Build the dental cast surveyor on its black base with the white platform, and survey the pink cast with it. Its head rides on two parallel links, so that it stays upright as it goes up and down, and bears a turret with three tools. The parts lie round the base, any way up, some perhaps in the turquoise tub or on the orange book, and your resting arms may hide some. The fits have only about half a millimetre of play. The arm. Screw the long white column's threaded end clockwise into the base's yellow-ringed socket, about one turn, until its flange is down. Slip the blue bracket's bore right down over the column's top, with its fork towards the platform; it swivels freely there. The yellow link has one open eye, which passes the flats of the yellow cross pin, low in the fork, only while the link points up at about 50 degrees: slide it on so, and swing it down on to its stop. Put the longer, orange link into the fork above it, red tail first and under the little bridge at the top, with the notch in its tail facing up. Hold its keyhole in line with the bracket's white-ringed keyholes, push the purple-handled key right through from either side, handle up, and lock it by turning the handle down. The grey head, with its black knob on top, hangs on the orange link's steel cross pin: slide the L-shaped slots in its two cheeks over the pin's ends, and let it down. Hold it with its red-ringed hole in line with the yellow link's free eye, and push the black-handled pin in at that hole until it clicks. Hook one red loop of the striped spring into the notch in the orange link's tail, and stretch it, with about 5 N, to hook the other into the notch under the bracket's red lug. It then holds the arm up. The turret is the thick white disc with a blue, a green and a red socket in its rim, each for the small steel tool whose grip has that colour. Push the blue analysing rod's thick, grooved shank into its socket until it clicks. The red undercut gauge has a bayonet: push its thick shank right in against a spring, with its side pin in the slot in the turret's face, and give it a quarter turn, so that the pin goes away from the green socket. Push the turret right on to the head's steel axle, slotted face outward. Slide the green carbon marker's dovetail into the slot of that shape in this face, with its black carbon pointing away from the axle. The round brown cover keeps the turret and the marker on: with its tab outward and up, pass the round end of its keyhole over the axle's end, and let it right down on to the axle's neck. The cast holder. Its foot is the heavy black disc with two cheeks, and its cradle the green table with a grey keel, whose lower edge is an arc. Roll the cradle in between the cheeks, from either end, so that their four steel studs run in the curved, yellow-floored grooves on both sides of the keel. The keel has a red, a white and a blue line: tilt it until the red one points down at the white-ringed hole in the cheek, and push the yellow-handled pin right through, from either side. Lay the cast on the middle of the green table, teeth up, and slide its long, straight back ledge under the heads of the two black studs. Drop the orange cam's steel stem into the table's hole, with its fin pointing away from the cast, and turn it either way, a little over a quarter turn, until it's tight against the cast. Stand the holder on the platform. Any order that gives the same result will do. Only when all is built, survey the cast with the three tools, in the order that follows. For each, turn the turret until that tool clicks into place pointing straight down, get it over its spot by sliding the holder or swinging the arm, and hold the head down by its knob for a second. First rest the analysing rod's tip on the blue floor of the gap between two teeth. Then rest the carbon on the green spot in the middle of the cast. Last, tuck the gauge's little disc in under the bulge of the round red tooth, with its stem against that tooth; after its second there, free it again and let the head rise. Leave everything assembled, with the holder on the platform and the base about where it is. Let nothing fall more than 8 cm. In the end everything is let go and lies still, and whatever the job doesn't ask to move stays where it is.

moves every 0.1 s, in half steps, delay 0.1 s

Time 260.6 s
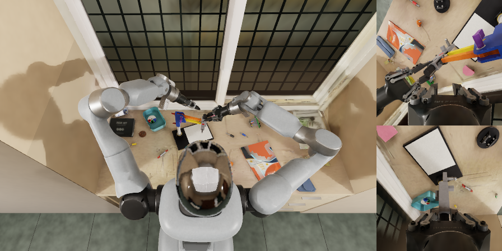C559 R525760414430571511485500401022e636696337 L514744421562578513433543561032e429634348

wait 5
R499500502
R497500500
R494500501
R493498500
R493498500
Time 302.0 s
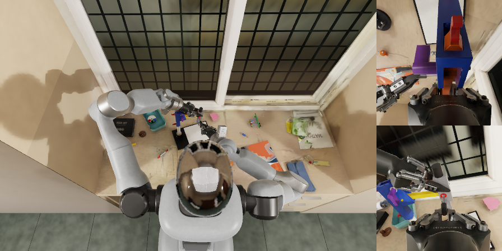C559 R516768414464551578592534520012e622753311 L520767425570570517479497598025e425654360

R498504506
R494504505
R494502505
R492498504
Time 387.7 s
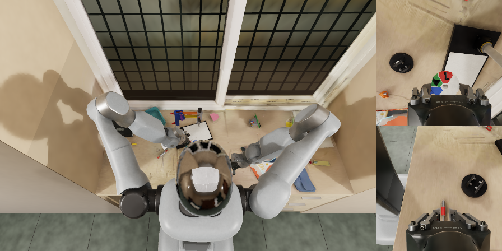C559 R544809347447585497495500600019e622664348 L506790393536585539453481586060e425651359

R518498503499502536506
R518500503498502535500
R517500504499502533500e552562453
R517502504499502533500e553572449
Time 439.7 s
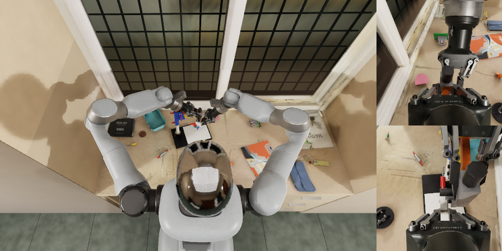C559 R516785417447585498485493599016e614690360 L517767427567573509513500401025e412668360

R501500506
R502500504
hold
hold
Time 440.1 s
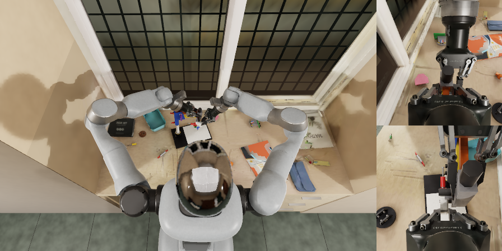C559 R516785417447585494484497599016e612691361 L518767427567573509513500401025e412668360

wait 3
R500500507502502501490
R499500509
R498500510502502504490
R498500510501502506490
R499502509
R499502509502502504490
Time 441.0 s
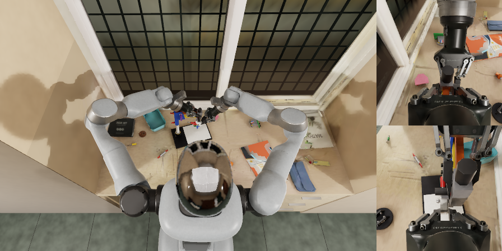C559 R516785419445583495485495599016e612692360 L518767427567573509513500401025e412668360

R497500508502502504490
R497500508502502504490
R499500509499500502490
R499500509496498502490
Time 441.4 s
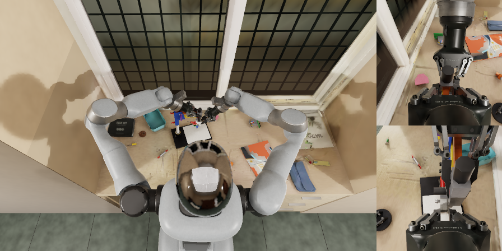C559 R516785420443582495485495599016e613693360 L518767428567573509513500401025e412668360

R497500508502500501490
R499500509506504502490
R498500506507506500490
R499500504507506500490
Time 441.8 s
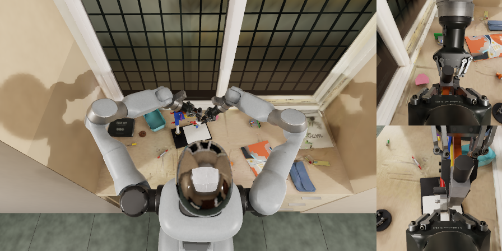C559 R516785420442581495485495599016e613693360 L517767428567573509513501401025e412668360

R499500504504502501490
R499500504498498499490
R498500506
R498500506
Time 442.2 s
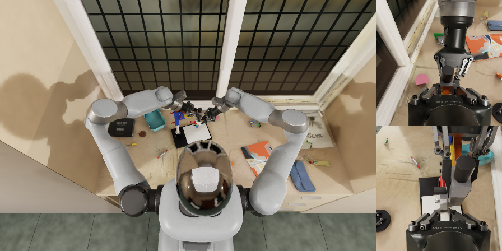C559 R516785420442582496486494599016e613693360 L517767428567573509513501401025e412668360

R498500506
R498500506
R498500506
R498500506
R498500506
R498500506
R498500506
R498500506
R499500504
R499500504
R498500506
R498500503
R500500500
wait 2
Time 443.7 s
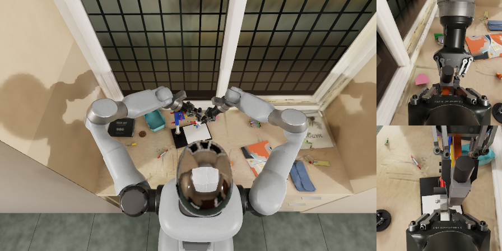C559 R516785420442582496486495599016e613693360 L517767428567573509513501401025e412668360

R499500502500500500514
R499500502500500500509
R499500502500500500507
hold
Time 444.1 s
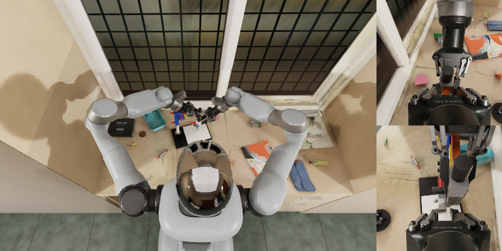C559 R516785420442582496486494599024e613693360 L518767427567573509513500401025e412668360

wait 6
L500498500500500500514
L500498500500500500509
L499498502500500500507
L493500507
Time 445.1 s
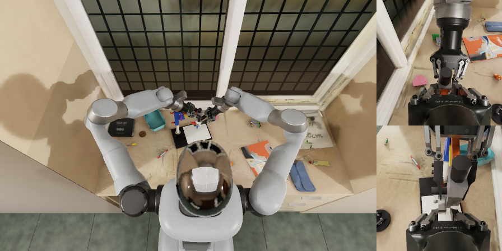C559 R516785420442582496486495599024e613693360 L519767426568573508512500401033e413668360

L491500509
L491500509
L491500509
L491502509
L491502509
L493502507
L493502507
L493502507
L495500507
L497500505
L495500504
L495500504
L496502502
L498502503
L498500503
L498500503
L498500503
L498500503
L498500503
L498500503
R518476503 L471474499
R533452506 L446446494
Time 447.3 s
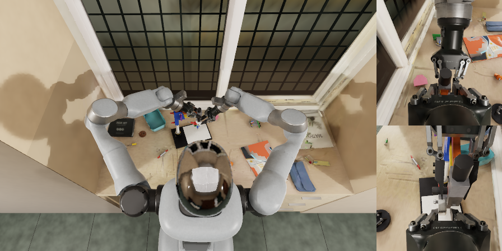C559 R516784420443582496485495599024e614693359 L517766427568573508512500401034e411668359

R547436489502500504500 L436430494
R548434466503498507500 L440434488
R524460438502494511500 L465462490
R493480429502492514500e551518455 L489488495
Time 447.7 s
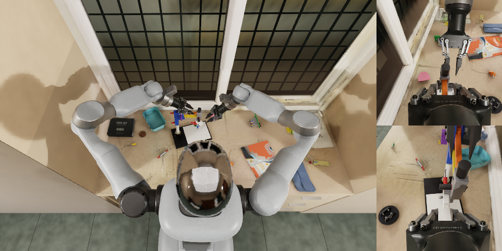C559 R524773417440580497485493599024e622689354 L506754426568573509513500401034e404662352

R478494419501492513500e544528458 L502504494
R486496446500494507500 L500502497
R478500451500494507500
R468504444502494511500
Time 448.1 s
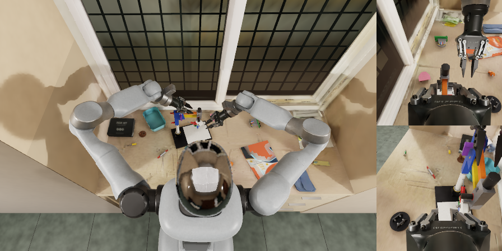C559 R523772405435576495481491598024e629691347 L505753426568573509512500401034e403662351

R463510430501492513500
R477506450500494507500
R473506454500496507500e510524485
R464510450501496508500e510530485
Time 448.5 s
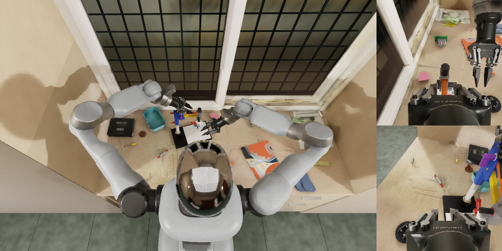C559 R516773394430571493478488597024e632694344 L505753425568573509512500401034e403662351

R455516435500494510500
R468508455501494508500
R468508458501494508500
R460512455501496508500
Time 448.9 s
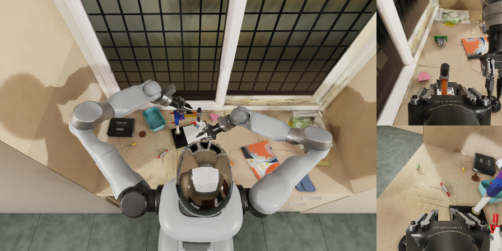C559 R509775385427568491475486596024e633698342 L505753425568573509512500401034e403662351

R452516440500494510500
R467512457500494507500
R464512458498494506500e493530503
R454514458501494508500e489536505
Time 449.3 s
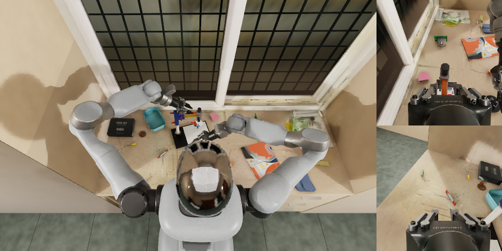C559 R502778377423563490474483595024e632702342 L505753425568573509512500401034e403662351

R442518443500492510500
R461512461500494507500
R460512463500496507500
R451516461501496508500
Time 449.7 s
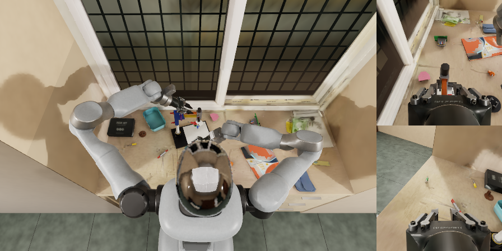C559 R493781369420559488471480594024e629708344 L505753425568573509512500401034e403662351

R442520443499492509500
R463514462498494506500
R461514465501496506500e483538503
R451518466503496507500e477546506
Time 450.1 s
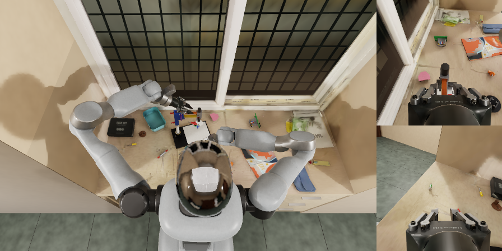C559 R484784362418555486469478593024e625714346 L505753425568573509512500401034e403662351

R438520452499494509500
R459512469500496507500
R461516473501496506500
R450524470501496506500
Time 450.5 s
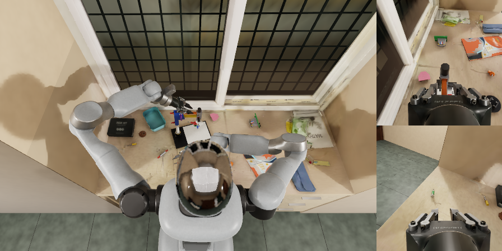C559 R475787355416551484468475591024e620721348 L505753425568573509512500401034e403662351

R439526458500494507500
R461518473499496504500e473538501
R461520475499496504500e472542498
R448524476500498507500
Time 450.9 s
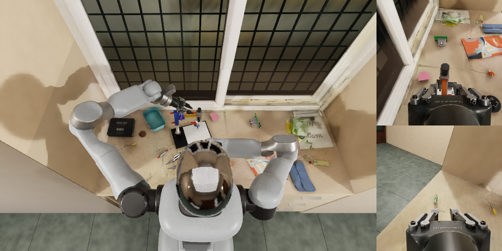C559 R466791349414548482466474590024e614727349 L505753425568573509512500401034e403662351

R438528466500496507500
R460520477
R459522481499498504500
R449530482501498506500
